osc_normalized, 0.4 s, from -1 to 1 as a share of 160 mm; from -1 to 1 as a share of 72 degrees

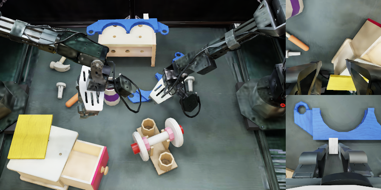R 47 -96 20, 18 19 -97, 71 -70 -1, 17. L -77 148 144, -9 31 -95, -98 -17 4, 49. Camera -500 -11 857, 55 -3 -84, -2 -100 2

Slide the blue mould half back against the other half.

[0.008, 0.013, 0.206, -0.001, 0.000, -0.025, 1.00, -0.002, -0.002, 0.001, 0.042, -0.145, 0.424, -0.58]
